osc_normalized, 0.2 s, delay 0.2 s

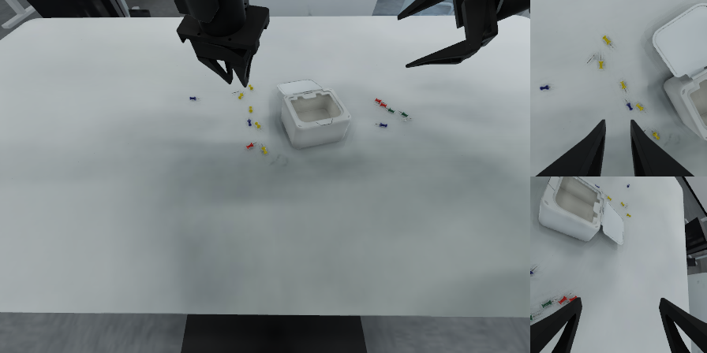R 596 -219 116, 19 79 -59, 77 25 59, 79. L 524 74 91, 22 -6 -97, -30 -96 -1, 25. Base. Camera 216 23 288, 51 1 -86, 1 -100 -1

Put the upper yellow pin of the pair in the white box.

[0.017, -0.027, 0.028, -0.032, -0.051, 0.045, -0.83, 0.008, -0.020, -0.064, 0.004, 0.019, 0.027, 0.49, 0.000, 0.000, 0.000]
